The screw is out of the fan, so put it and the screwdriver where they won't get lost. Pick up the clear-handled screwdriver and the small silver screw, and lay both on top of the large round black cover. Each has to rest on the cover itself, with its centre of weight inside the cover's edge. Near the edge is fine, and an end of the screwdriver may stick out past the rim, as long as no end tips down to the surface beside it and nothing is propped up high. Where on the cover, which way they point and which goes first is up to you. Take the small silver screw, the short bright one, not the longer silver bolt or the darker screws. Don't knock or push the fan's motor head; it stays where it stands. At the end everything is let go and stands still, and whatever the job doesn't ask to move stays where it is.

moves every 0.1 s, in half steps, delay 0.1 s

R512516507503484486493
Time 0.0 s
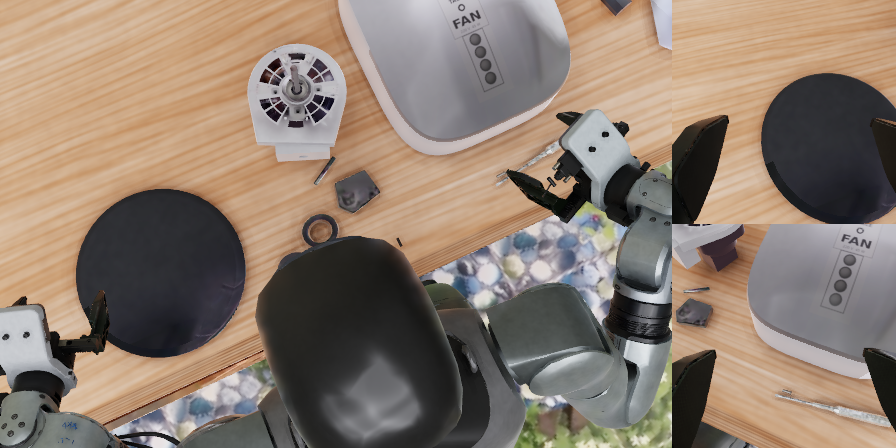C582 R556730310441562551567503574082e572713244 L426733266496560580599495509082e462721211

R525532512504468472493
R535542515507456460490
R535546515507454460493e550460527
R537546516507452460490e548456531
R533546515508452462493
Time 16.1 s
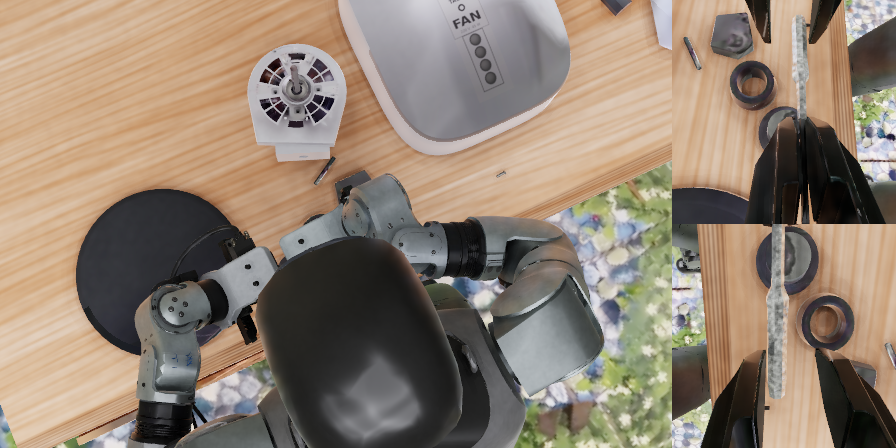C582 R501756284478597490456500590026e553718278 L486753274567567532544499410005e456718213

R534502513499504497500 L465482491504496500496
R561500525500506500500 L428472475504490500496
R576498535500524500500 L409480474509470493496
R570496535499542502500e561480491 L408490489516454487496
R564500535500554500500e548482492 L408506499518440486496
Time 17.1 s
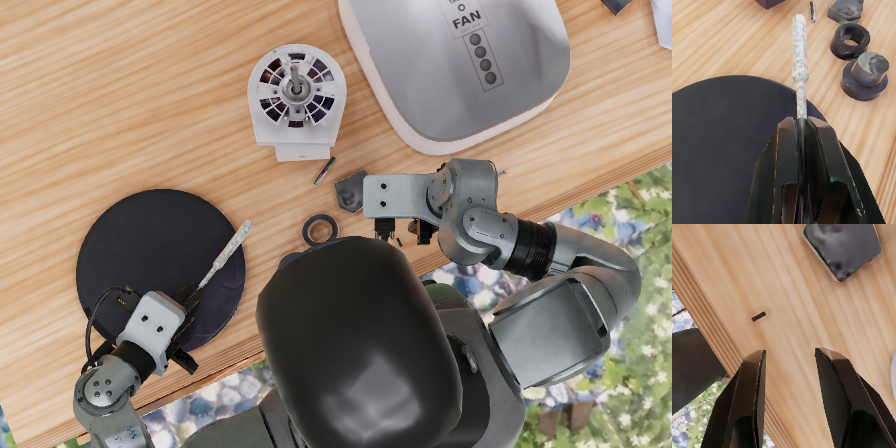C582 R527759295480598500513503599026e568715271 L456754270541550576587503451005e463717202

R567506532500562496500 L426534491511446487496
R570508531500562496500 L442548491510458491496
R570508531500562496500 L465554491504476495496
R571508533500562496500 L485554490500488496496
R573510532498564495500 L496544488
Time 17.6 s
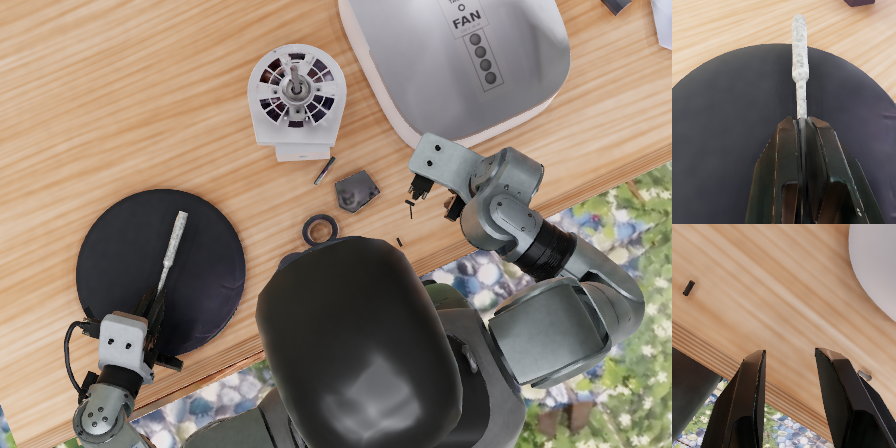C582 R540760301484598508552502586026e569716266 L446762270522542588597501475005e467720206

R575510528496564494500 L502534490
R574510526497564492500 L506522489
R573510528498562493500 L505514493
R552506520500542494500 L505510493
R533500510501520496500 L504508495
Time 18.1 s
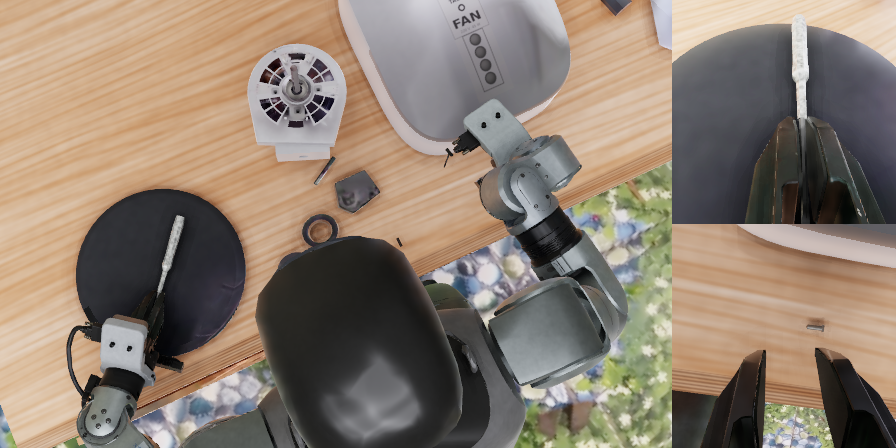C582 R553763307491599511584501554026e566717265 L445766269521542588597500477005e466722209

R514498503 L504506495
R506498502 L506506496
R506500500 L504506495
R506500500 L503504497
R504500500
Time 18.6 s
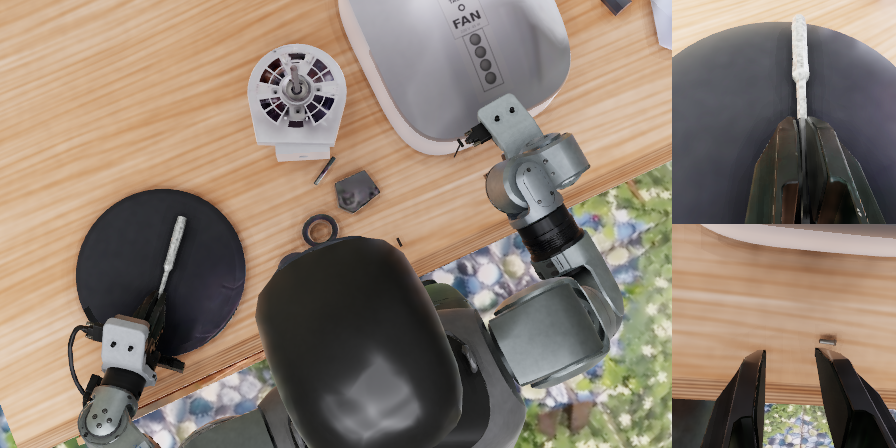C582 R555762308492599512587501549026e565718266 L445767269521543588597500477005e466722209

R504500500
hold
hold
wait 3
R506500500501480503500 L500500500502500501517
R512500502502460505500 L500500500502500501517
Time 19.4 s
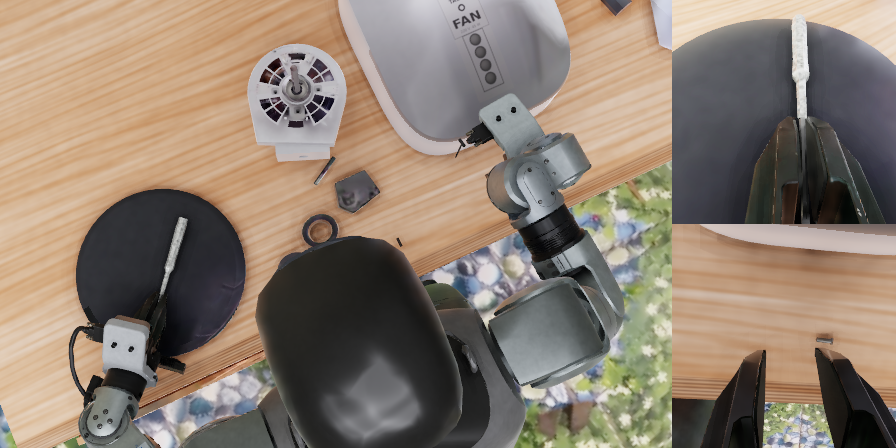C582 R557763308493599512586500551026e567717265 L446767269521543588597499477008e466721207

R513500505505444510500 L495470490499500502512
R507498509505440515500 L493440480
R508498507505440515500 L487416474487510506500
R510498508506442513500 L480410473479516509500
R509498505505442515500e542464501 L480418469467524513500
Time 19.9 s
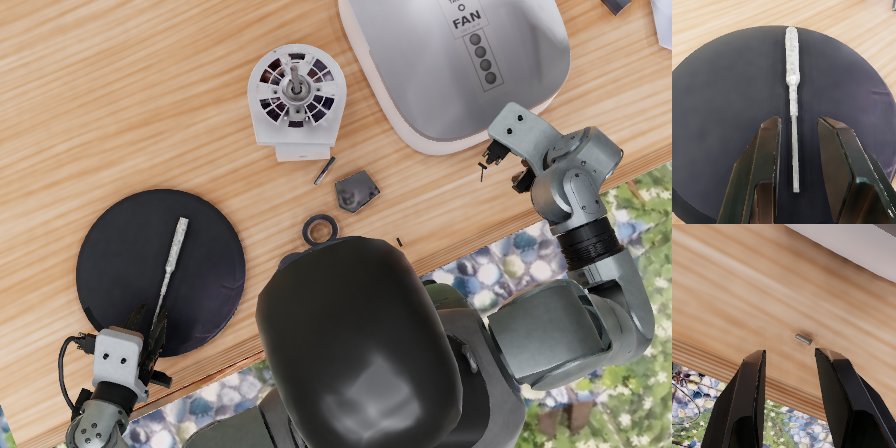C582 R561763308484598510560502580026e573714261 L445759263523550583596501473020e466717201

R508498507505442515500e541460509 L484430468463526514500
R505500504504442517500 L487454482476516508500
R502502501503442516500 L491476496490504503500
R508502501503442516495 L495490502
R513500501503442514495 L493492502
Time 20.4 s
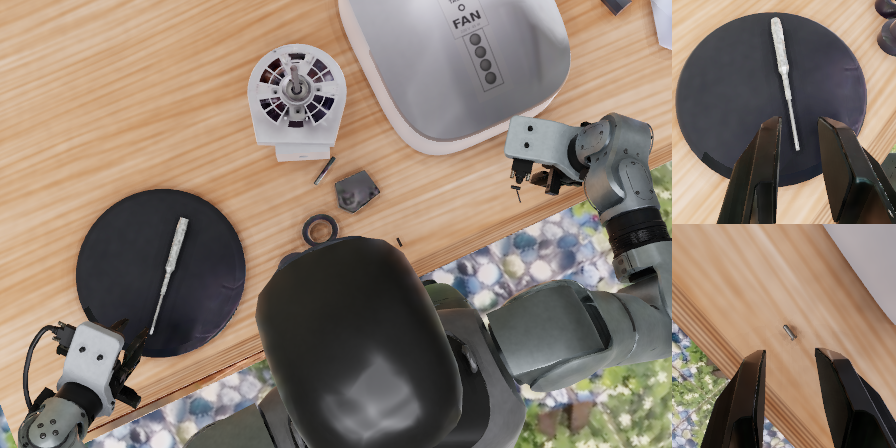C582 R565763310474597503520502598025e580707263 L442748258530567568592500460020e458707194

R510500502503442516500 L493492502
R512498502505444515500 L494494500
R507500498502464511500 L496496500
R502500494499484508500
R496498499
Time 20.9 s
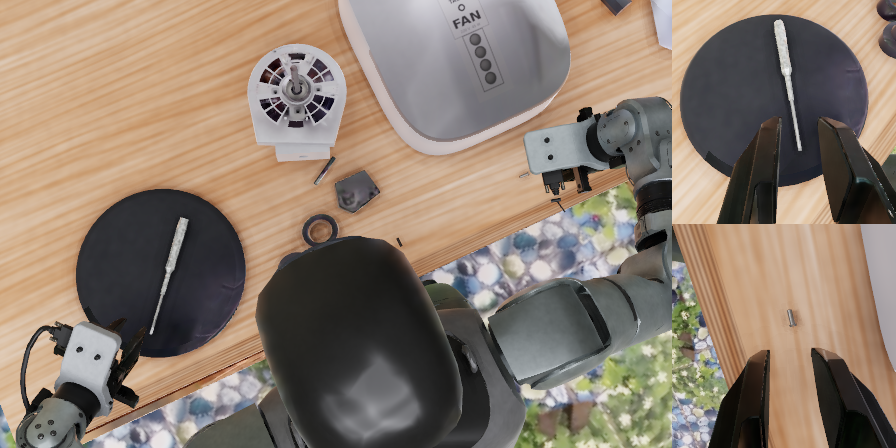C582 R568764310468594493482501598022e581703270 L442748258529566569592501460020e458707194

R496496505
R496494505
R496494505
R496496505
R499498504
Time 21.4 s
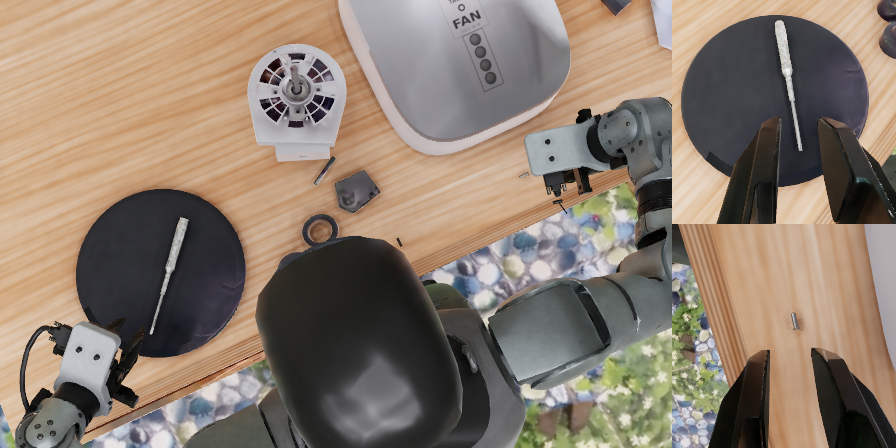C582 R567763310466594493481501598022e580703270 L442747258529566569592501460020e458707194

hold
hold
hold
R493520502501498498500
R483540504501494498500
R481548499501494498500
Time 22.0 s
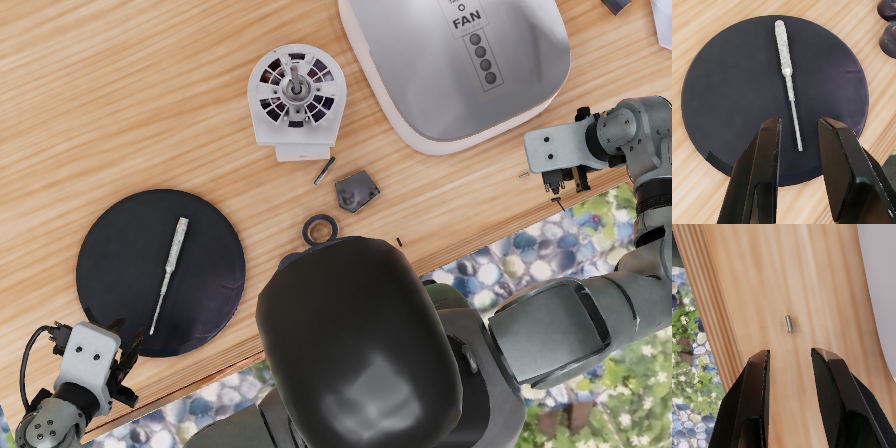C582 R566764311465594494481500598022e580704271 L442748258529566569592501460020e458707194

R486548491
R490538488
R489528489
R493524489
R496522494
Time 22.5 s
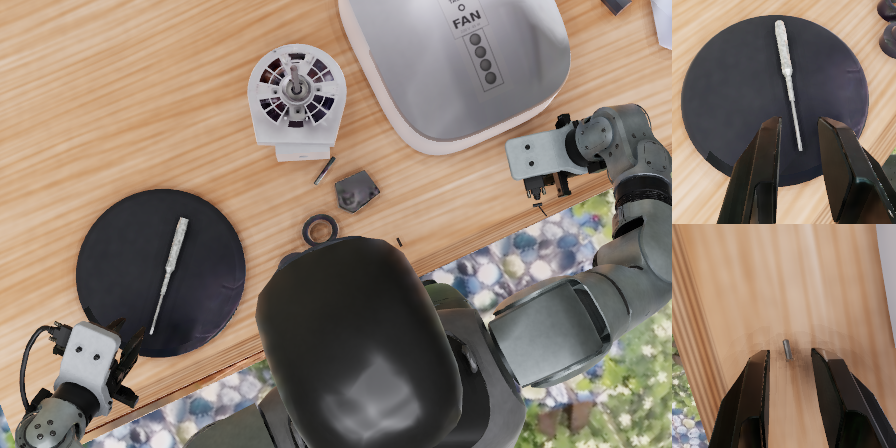C582 R563772311466594494480500598022e576707274 L442748258529566569592501460020e458707194

R498516495
R499510491
R497508490
R497508490
R497508490
